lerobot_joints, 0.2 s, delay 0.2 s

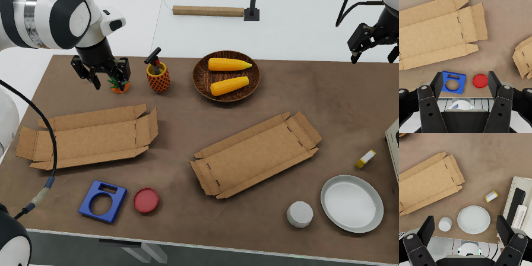R joints 1 2 3 -84 0 86 2, 562 -319 395, 1 5 -100, 10 -99 -5, 88. L joints -1 -8 -6 -105 -1 94 -3, 500 348 339, -3 1 -100, -2 -100 -1, 66. Camera -4 16 949, 52 10 -85, 10 -99 -6
{"right_j1.pos": 1.5, "right_j2.pos": 1.7, "right_j3.pos": 3.3, "right_j4.pos": -83.9, "right_j5.pos": 0.0, "right_j6.pos": 86.4, "right_j7.pos": 1.7, "right_grip.pos": 100, "left_j1.pos": -0.8, "left_j2.pos": -8.2, "left_j3.pos": -6.0, "left_j4.pos": -104.6, "left_j5.pos": -1.2, "left_j6.pos": 94.1, "left_j7.pos": -3.3, "left_grip.pos": 76}

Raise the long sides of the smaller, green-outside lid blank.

{"right_j1.pos": 1.5, "right_j2.pos": 1.7, "right_j3.pos": 3.3, "right_j4.pos": -83.9, "right_j5.pos": 0.0, "right_j6.pos": 86.4, "right_j7.pos": 1.7, "right_grip.pos": 100, "left_j1.pos": -4.2, "left_j2.pos": -14.6, "left_j3.pos": -10.1, "left_j4.pos": -115.1, "left_j5.pos": 0.3, "left_j6.pos": 102.2, "left_j7.pos": -3.9, "left_grip.pos": 31}
